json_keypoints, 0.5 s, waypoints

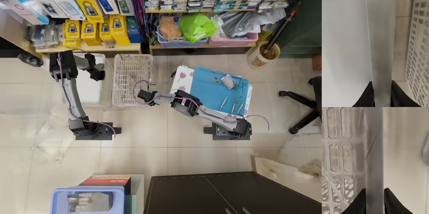R 252 88 233, 33 15 -93, -1 -99 -16, 17. L 398 477 234, -1 0 -100, -3 -100 0, 15. Camera 0 -1 1296, 16 1 -99, 0 -100 -1
{"right": {"points": [212.5, 70.8, 344.7, 251.9, 106.8, 235.6, 251.6, 70.1, 229.8]}, "left": {"points": [400.0, 477.2, 354.0, 397.7, 459.5, 234.0, 398.8, 494.4, 233.9]}}

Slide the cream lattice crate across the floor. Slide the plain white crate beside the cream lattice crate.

{"right": {"points": [197.8, 56.3, 376.1, 236.9, 90.3, 267.4, 237.7, 70.7, 263.4]}, "left": {"points": [350.3, 533.4, 372.9, 349.1, 522.0, 253.1, 348.1, 542.0, 252.9]}}
